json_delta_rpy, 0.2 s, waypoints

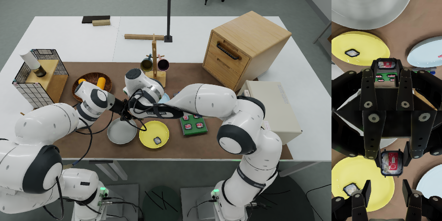R 386 110 130, -1 -1 -100, 100 2 -1, 53. L 393 153 118, 3 -64 -76, 100 3 0, 37. Camera -156 -12 1037, 53 -2 -85, -1 -100 2

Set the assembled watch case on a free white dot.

{"right": {"position": {"x": 6.4, "y": 9.1, "z": -11.0}, "rotation": {"roll": 0.8, "pitch": -0.4, "yaw": 0.1}, "grip": 0.59}, "left": {"position": {"x": -1.8, "y": -2.0, "z": 0.0}, "rotation": {"roll": -0.1, "pitch": 0.2, "yaw": -0.4}, "grip": 0.00}}
